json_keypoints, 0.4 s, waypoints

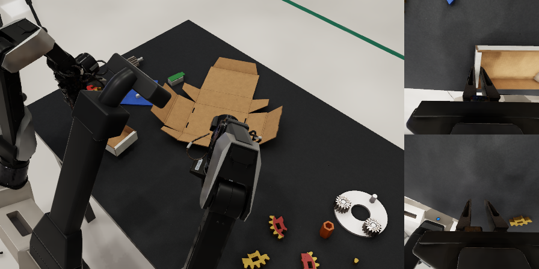R 304 -117 79, -5 17 -99, 44 -88 -17, 30. L 225 349 48, 14 -3 -99, 14 -99 5, 9. Camera -106 -516 964, 45 47 -76, 72 -69 0
{"right": {"points": [309.5, -137.0, 197.2, 293.2, -95.2, 83.2, 315.0, -139.2, 74.8]}, "left": {"points": [208.4, 353.1, 166.8, 226.7, 334.9, 48.8, 222.6, 363.2, 47.2]}}

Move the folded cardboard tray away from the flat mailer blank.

{"right": {"points": [309.5, -136.9, 197.3, 293.1, -95.0, 83.3, 315.0, -139.3, 74.8]}, "left": {"points": [197.7, 393.9, 169.6, 214.6, 383.0, 50.9, 211.3, 402.7, 50.3]}}
